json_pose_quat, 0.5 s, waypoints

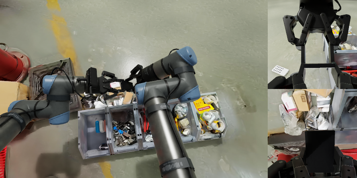R 586 33 244, -27 68 -68, -93 -38 0, 50. L 574 60 252, 35 -86 -38, -93 -38 0, 47. Camera 339 -56 912, 33 8 -94, 24 -97 0
{"right": {"position": [0.586, 0.033, 0.244], "rotation": [0.223, -0.762, 0.511, 0.329], "gripper": 0.050}, "left": {"position": [0.574, 0.060, 0.252], "rotation": [0.309, 0.689, -0.463, 0.463], "gripper": 0.047}}

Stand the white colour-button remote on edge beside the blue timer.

{"right": {"position": [0.608, 0.006, 0.257], "rotation": [0.212, -0.786, 0.487, 0.315], "gripper": 0.063}, "left": {"position": [0.565, 0.064, 0.251], "rotation": [0.304, 0.697, -0.467, 0.451], "gripper": 0.007}}
